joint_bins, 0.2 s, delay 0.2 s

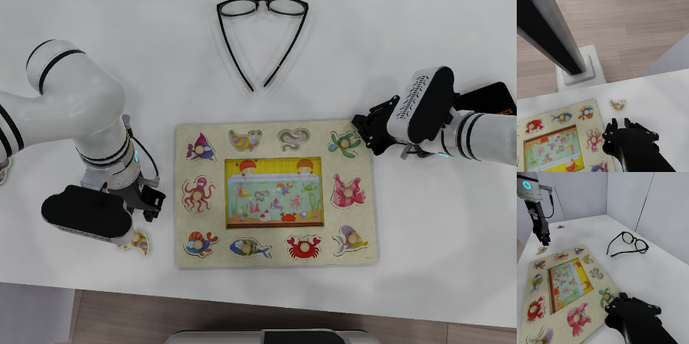R joints 31 105 -105 -46 -96 -48 102, 422 -118 21, 33 57 -75, 87 -50 0, 0. L joints -56 -92 143 62 100 76 -28, 279 207 47, -22 4 -98, 25 97 -1, 25. Camera 151 2 852, 23 4 -97, 1 -100 -4

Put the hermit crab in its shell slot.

128 128 128 128 128 128 128 0 129 128 128 129 128 128 128 102
